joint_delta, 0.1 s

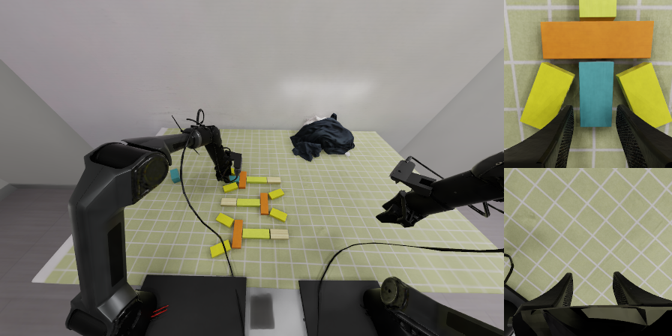R joints -34 72 -46 17 65 -81, 200 -368 117, 18 16 -97, 64 -77 -1, 45. L joints -15 126 -96 -14 63 80, 416 125 23, 0 -17 -99, -100 4 0, 39. Camera 16 28 504, 68 -1 -73, -1 -100 1

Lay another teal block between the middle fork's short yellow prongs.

R500500500500500500501 L515464501500518488500
